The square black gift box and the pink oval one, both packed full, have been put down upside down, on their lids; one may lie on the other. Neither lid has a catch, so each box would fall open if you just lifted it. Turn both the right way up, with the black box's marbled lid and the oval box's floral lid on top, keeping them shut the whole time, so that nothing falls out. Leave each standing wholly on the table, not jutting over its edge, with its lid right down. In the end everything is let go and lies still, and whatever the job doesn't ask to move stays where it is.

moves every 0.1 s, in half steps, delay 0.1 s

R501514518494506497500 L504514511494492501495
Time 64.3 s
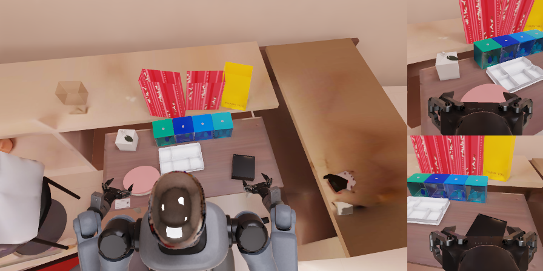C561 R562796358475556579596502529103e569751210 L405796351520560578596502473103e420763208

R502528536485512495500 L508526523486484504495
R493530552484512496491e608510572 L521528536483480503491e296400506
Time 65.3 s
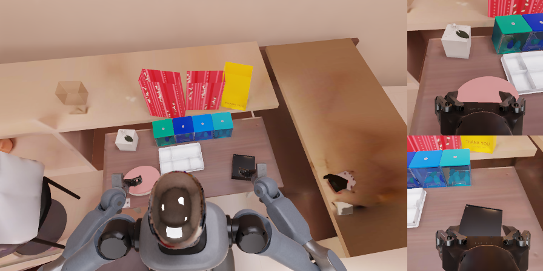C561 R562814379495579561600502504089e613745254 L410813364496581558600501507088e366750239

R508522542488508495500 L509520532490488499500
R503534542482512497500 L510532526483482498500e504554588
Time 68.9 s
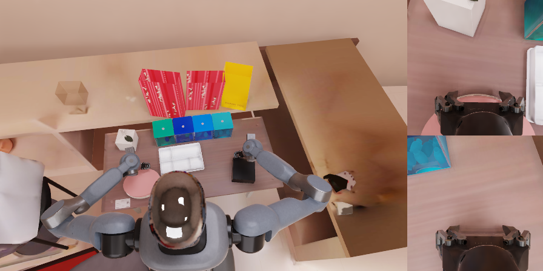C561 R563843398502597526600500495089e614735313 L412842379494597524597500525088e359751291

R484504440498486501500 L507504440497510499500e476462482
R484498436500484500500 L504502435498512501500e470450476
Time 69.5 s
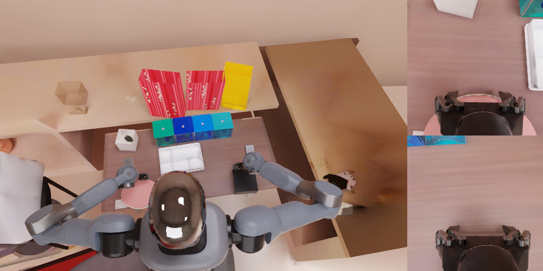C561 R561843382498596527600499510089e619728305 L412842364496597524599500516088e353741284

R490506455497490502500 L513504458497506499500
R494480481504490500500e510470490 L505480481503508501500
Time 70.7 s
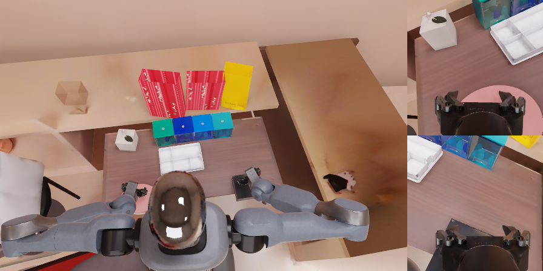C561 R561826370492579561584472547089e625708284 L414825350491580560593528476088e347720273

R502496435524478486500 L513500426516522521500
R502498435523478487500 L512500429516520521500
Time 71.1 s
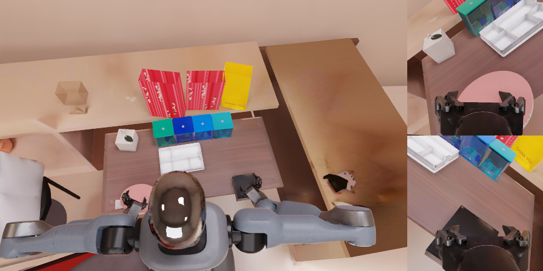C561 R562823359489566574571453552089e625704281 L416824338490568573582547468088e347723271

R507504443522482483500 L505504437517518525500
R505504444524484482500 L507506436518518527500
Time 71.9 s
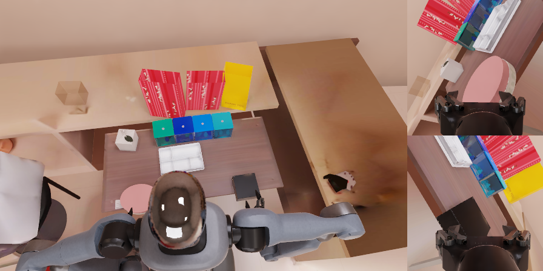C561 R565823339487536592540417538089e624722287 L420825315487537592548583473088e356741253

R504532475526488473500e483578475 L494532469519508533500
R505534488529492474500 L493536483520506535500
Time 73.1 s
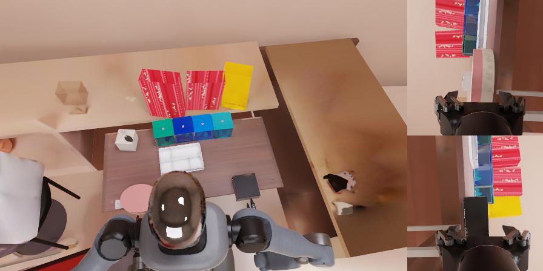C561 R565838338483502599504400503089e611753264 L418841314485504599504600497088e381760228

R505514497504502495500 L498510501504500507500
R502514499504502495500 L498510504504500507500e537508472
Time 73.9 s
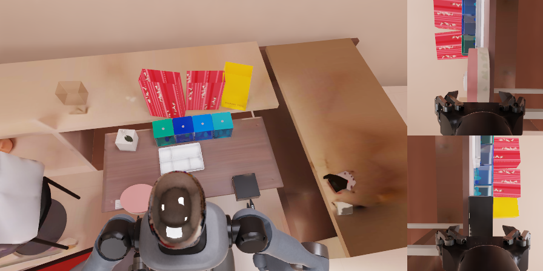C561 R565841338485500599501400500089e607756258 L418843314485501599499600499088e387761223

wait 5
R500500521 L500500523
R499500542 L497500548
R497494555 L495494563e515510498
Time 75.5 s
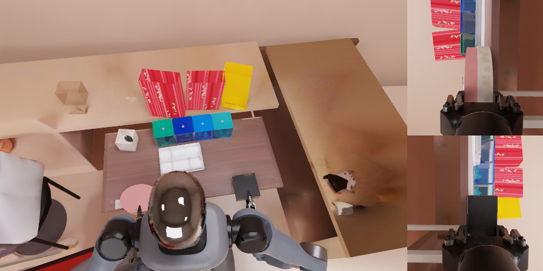C561 R564841349485500599500400500055e606758257 L417843328485500599499600500053e391764222

R499500503500500500460 L500500500500500500460
R499500503500500500460 L500500500500500500460
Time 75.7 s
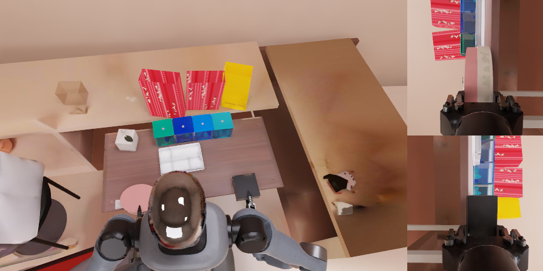C561 R564841349485499599500400500055e606758257 L417843328485500599499600500053e391764222

R499484503497500502490 L500482500496500498490
R499470503495500503490 L498464501494500494490
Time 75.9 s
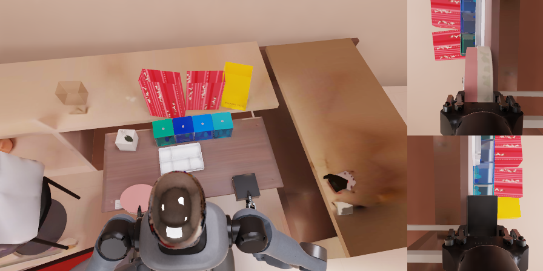C561 R564840350485501599501400501055e607756257 L417843328485502599499600498053e389762222

R498438513486500512490e544430496 L498428513483498487490
R495414524478502522490e559398506 L500398532476498482490e436394470
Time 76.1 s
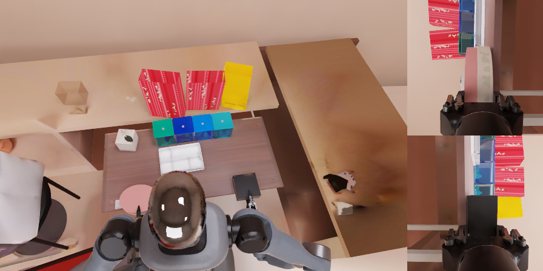C561 R565837350485507599503400507055e611749257 L415840327484511598502599489053e385755220

R488394532478502526490 L504372546475498477490e438386476
R479396533477502529490 L503368549475496477490
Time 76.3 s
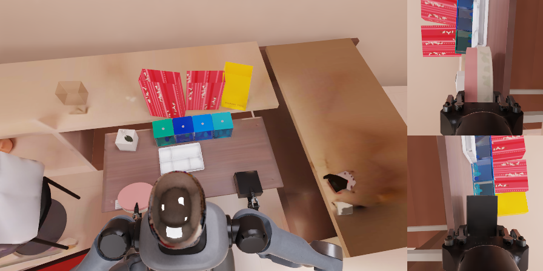C561 R566828353486515598512402516055e617738260 L415830330485524596509597477053e377744218

R479398533476504527490 L505368553477496476490
R479398535478504526490 L509368555477496476490e452402514
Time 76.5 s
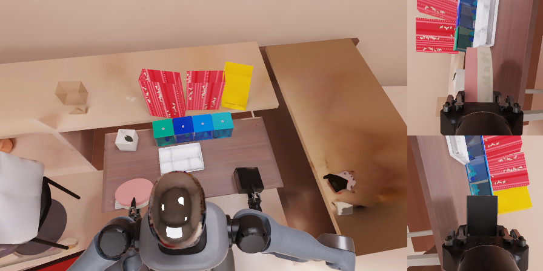C561 R566819356487523596522406525055e622726267 L414819333485536592517593467053e371732219

R478434522484508544490 L512410537493486460490e514446464
R481470506491512561490 L509450520510474441490
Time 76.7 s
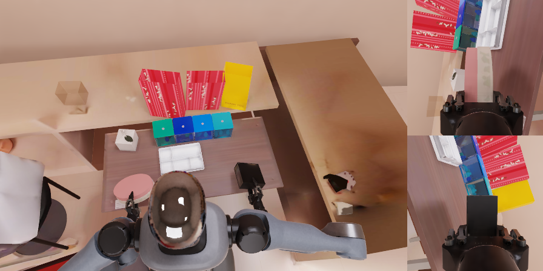C561 R564812359486527595537412531055e624718272 L416809338487542590531588463053e370726217

R495494499490522579490 L500488504514464420490
R500492504489528594490 L497486506519456408490
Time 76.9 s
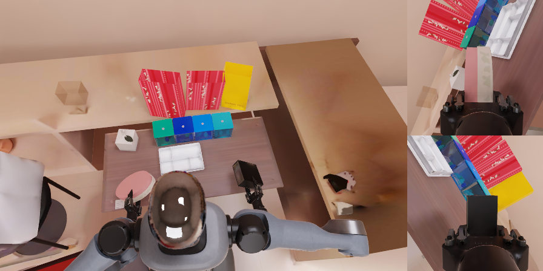C561 R563812358485528595563428530055e625717273 L417809337488543589560575472053e376726212

R500494504489530597490 L492486507517452405490e576508443
R499496503487528598490e497504483 L494488506516454403490e571508450
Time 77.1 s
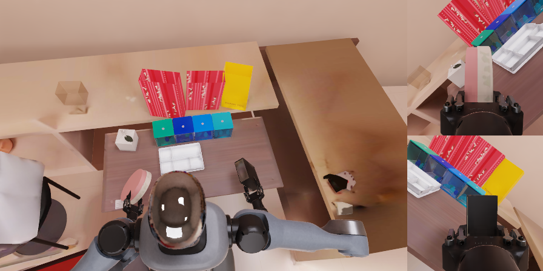C561 R563811358486527595587458524055e625717272 L417809338487544589587548489053e383726206

R499494503488528599490e499502482 L498486508519454404490
R501494502487530598490 L498486508519454404490
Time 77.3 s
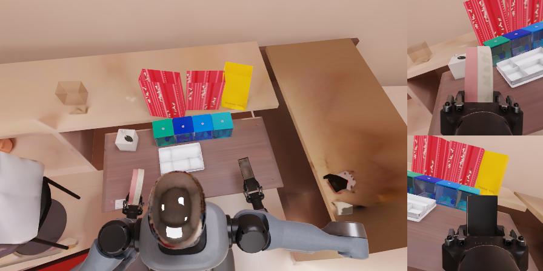C561 R563811358487527595599495515055e624718268 L417808338488543589599514507053e389727202

R498494501487528598490 L498488508518454402490
R513486499487536609490e445528331 L496486509518454402490
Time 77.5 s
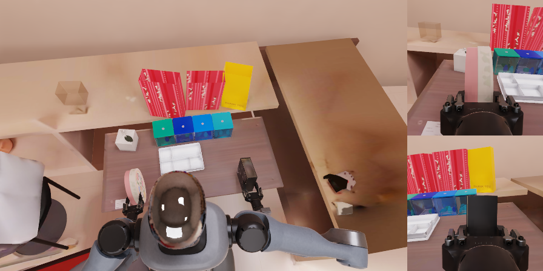C561 R561814358485530594597523508055e621721258 L417807338488543589594475525053e392727200

R516478504488540620490e445524368 L501486509519456404490e538506483
R511474507490542628490e436530377 L501484509519456404490e550508478
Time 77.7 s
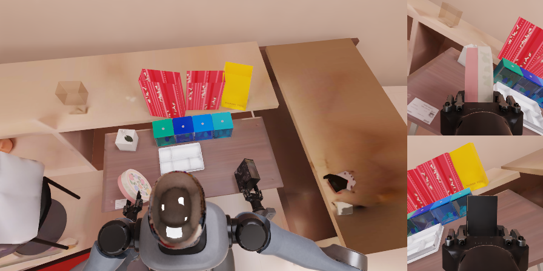C561 R562815358486531594586552495055e617723246 L416806339489543590573442537053e396728199

R508470509490544635490e427536381 L497486506517454405490
R509468508491546637490e425536393 L498486508517454405490
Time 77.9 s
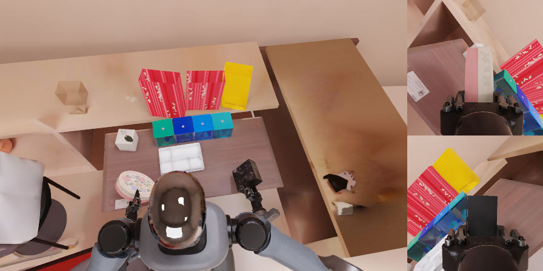C561 R562815357486532594559579482055e612726236 L415806338488543590539419544053e401728196

R509468511496538609490e441528425 L501484509515466427490
R506474510496526574490e460518454 L499482510513476451490
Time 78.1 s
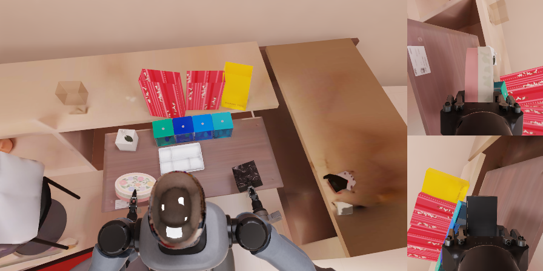C561 R563813358488530595518595473055e606728229 L415806338488542590507410543053e405729195

R500486507499508531490 L499486510507488475490
R496488505503500505490 L501486509504498495490
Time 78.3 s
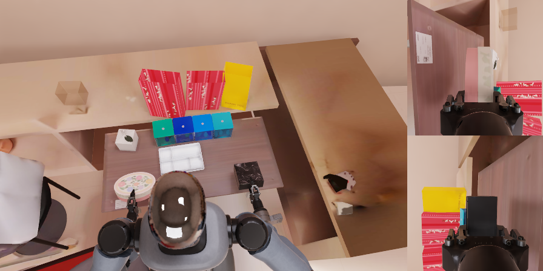C561 R564812358488529595504596471055e604729226 L414806338488542590495409542053e407729194

R497494502 L502484511
R497494502 L503484510
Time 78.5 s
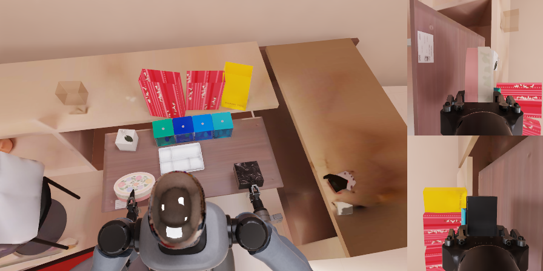C561 R564811358488529595504596472055e603730225 L414806338488542590495409542053e408729194

R497496502 L503486510
R498494504 L503486510
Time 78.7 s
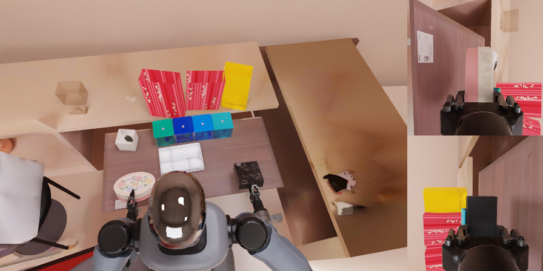C561 R564812358488529595504596472055e603730225 L414806338488542590495409542053e408729194

R498494504 L503486510
R498494504 L503486510
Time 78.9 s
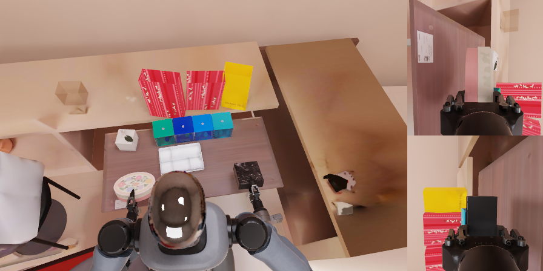C561 R564812358488529595504596472055e603730225 L414806338488542590495409542053e408729194

R498494504 L503486510
R498494504 L502488508
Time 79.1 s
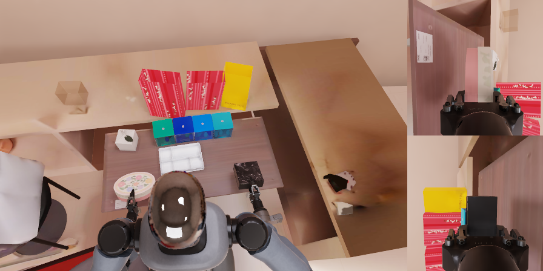C561 R564812358488529595504596472055e603730225 L414805339488541590495409541053e408729194

R498494504 L501492506
R498496504 L501496502
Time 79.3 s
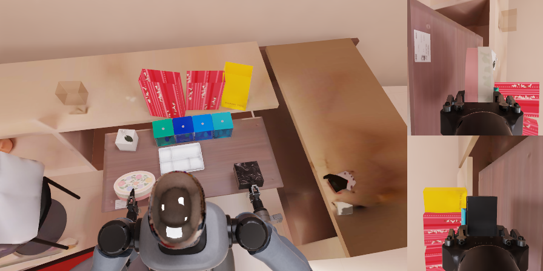C561 R564811358488529595504596472055e603730225 L414804339488541590495409541053e408729194

R498496504
hold
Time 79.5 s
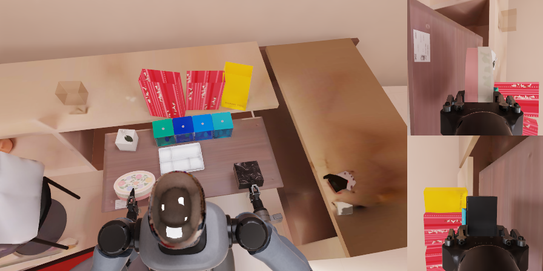C561 R563811359488528595504596472055e603730225 L414804339488541590495409541053e408729194

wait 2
R496522516 L499524514505500501490
R495544531504500502490 L497552527513500502490
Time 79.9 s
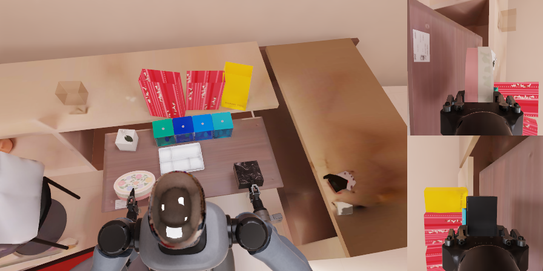C561 R563812360487527595504596473055e603733226 L414805341488539591496408538053e408732195

R498560536 L494572529513500502490
R499564535503502501490 L492578526513500502490
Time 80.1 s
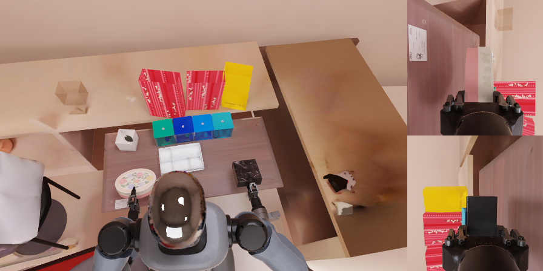C561 R562817364487526596503597474055e602739229 L414811344488533593496406533053e409740197

R499562538 L493576527513500502490
R501542522502500499490 L493554516505498501490
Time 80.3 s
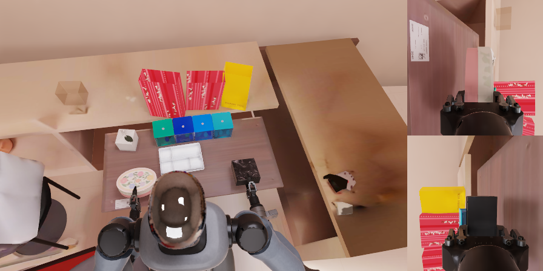C561 R561823368488525596502597476055e600746231 L413818347488528595497404528053e410747200

R501540522e476546511 L493552516505498501490
R497552527503500501490e468558516 L496556525513500502490e497560539
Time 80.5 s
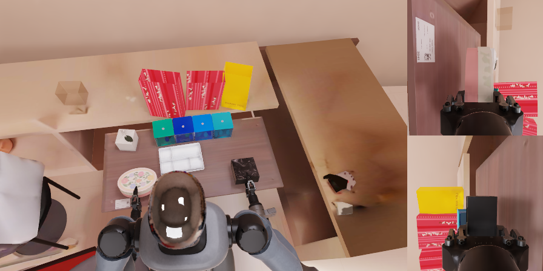C561 R561826370487524596503597477055e597751233 L413822348487526596498403526053e411753203

R499554519 L496560516507500500490e490550535
R503548505 L497554502
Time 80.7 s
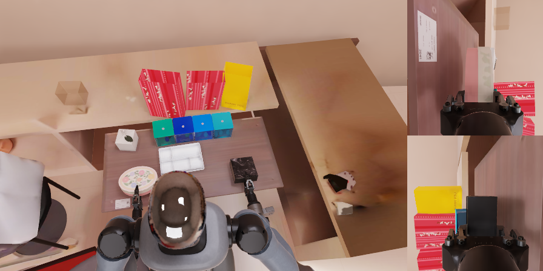C561 R561831373487522597502597478055e595756234 L413827351488522597498402522053e411757206

R503534498 L498536497
R501522497 L500522500
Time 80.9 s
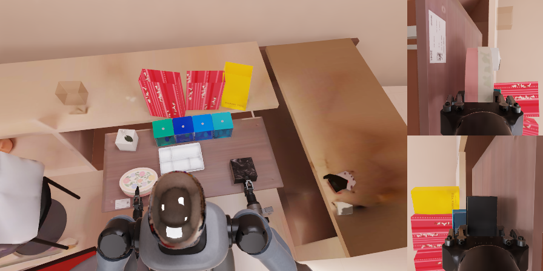C561 R561835373487523597503597477055e594758235 L413831350488522597498403522053e411759208

R499510503487500498515 L499512505487498498516
R497506506475500496515 L499506510476498498516e469486502
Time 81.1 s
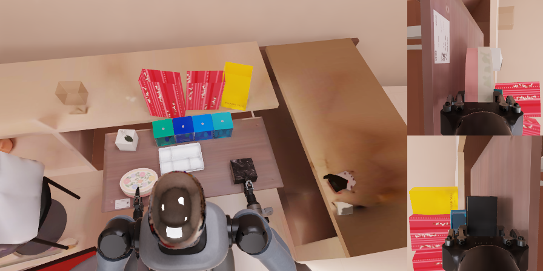C561 R561835373488525596503597475056e595757235 L413832351487525596498403525053e409759208

R499504505469498495530 L498506508469500495531e460482502
R495496507469498495522 L501504506468502493522
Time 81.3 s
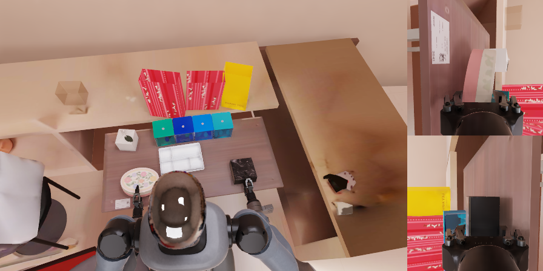C561 R561836374488537592505593464073e598754237 L412833352488536592496407536072e406758208

R497502506467500496527 L499508505467500496527
R494504506468500497517e521488520 L499512505467500496517
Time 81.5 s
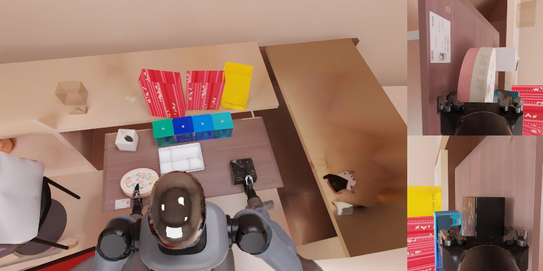C561 R561837375489548587506588452090e601752239 L412834353489548587495412548089e403757209

R498506492472498495510e517486513 L503510494472500495510
R502502480476498495500 L502504483477500497500
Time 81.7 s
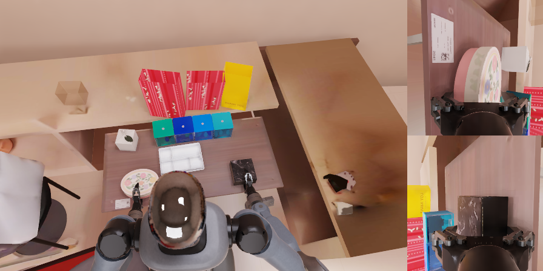C561 R561838374490557581508582443100e603750240 L412836353489557582494418556099e400757210

R504506463482500497500 L505506465483498498500
R505506453487500498500 L505506453487498498500e508472477
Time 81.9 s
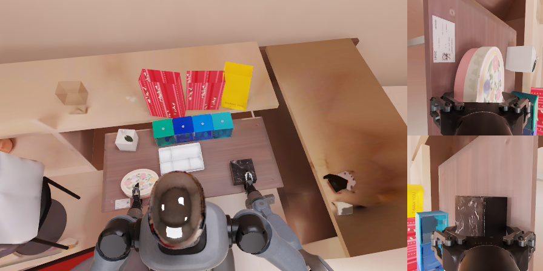C561 R562838372490562578509578438100e605748241 L412835351489561578493421561099e399755210

R505490456493500500500 L506492455492500498500
R507470464 L501474462
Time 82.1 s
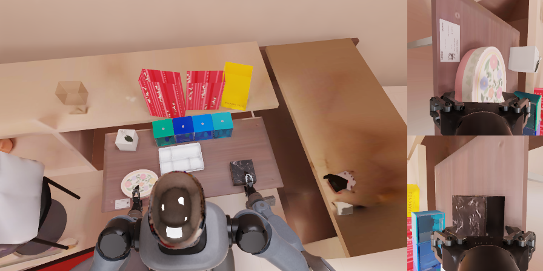C561 R562837367490564576509577436100e606744239 L413834347490563577492423563099e399752208

R506438455 L505440453
R507414440 L507416440
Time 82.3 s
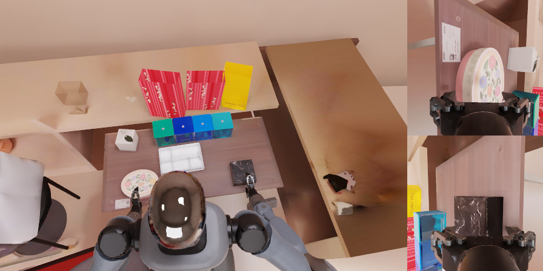C561 R563831364491564576508577437100e607737235 L414828343490563577492423563099e399745204

R500444461e498440460 L507446459
R495486482e495484482 L503486485e511480487
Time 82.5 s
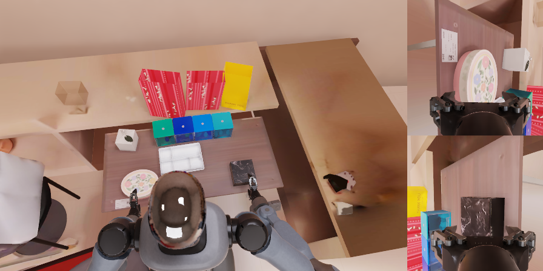C561 R563823360490564577509577437100e608731232 L415821339490563577492423563099e399739201

R501506490 L498508492e510500494
R502508492 L497512490
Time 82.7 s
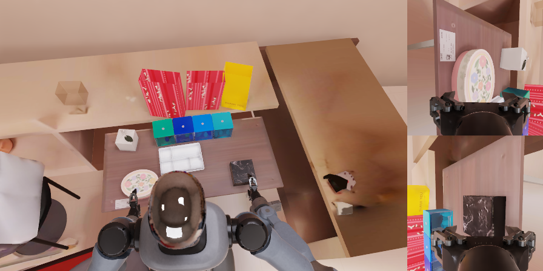C561 R563823359490564576509577437100e607730231 L415820339490563577493422562099e399738200

R501508495 L497512490
R501508495 L497512490
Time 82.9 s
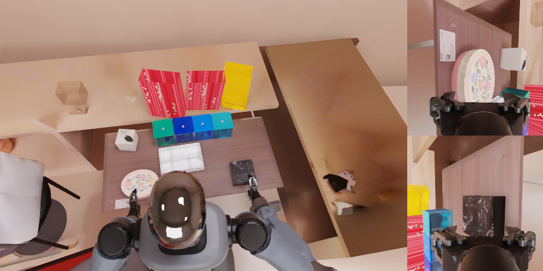C561 R563823359490564576509577437100e607730231 L415820339490563577493422563099e400738200

R501508495 L497512490
R503508494 L498512489
R503506494 L499510491
R504506495 L500506496
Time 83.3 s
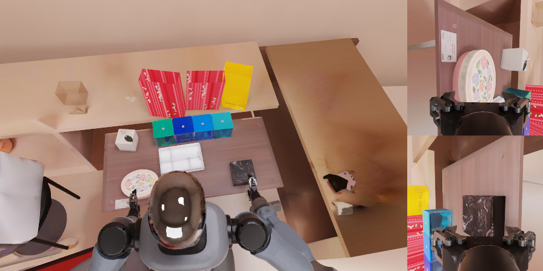C561 R563823359490564576509577437100e607730231 L414821338490563577493423563099e400738200

R502506496 L500506496
R501506495 L500506496
R501506495 L500506496
R501506495 L500506496
R502506496 L501504497
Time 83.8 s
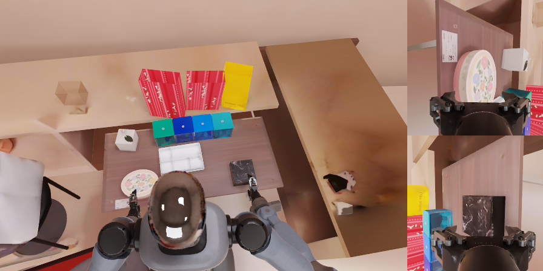C561 R563823359490564576509577437100e607730231 L414821338490564576492423563099e400738200

R502506496
R502506496
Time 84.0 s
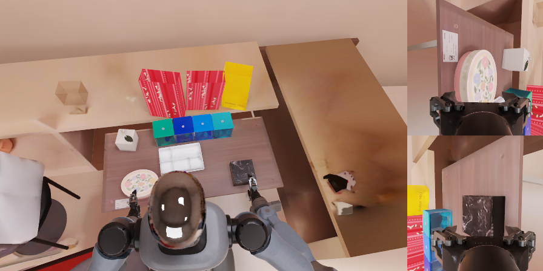C561 R563823359490564576509577437100e607730231 L414821338490564576492423563099e400738200

R502506496
R502506496
R501502497
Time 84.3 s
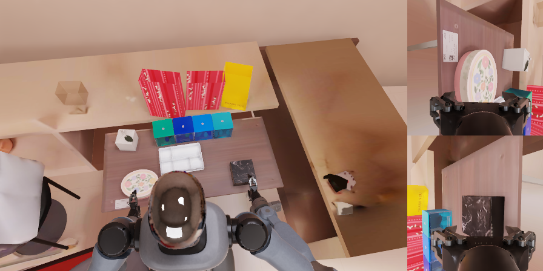C561 R563824359490564576509577436100e607730231 L414821338490564576492423564099e400738200

hold
hold
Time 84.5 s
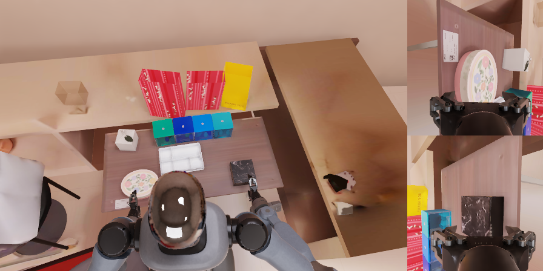C561 R563824359490564576509576436100e607730231 L414822338490564576492423564099e400738200

hold
hold
